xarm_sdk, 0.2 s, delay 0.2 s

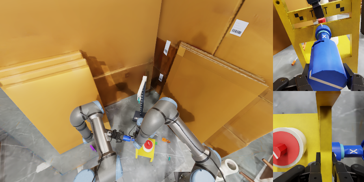R 416 5 335, -14 3 -99, 21 98 0, 18. L 448 153 277, -12 -93 -34, -96 20 -20, 55. Camera -73 52 1576, 70 -1 -72, 0 -100 2
right.set_servo_cartesian([415.5, 4.8, 335.2, 180.0, -8.0, 168.0])
right.set_gripper_position(170)
left.set_servo_cartesian([447.9, 153.2, 277.2, -149.8, -66.5, -129.8])
left.set_gripper_position(534)

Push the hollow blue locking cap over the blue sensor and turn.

right.set_servo_cartesian([415.8, 4.8, 335.1, 180.0, -8.0, 168.0])
right.set_gripper_position(2)
left.set_servo_cartesian([439.5, 115.0, 278.0, -149.8, -66.5, -129.8])
left.set_gripper_position(147)
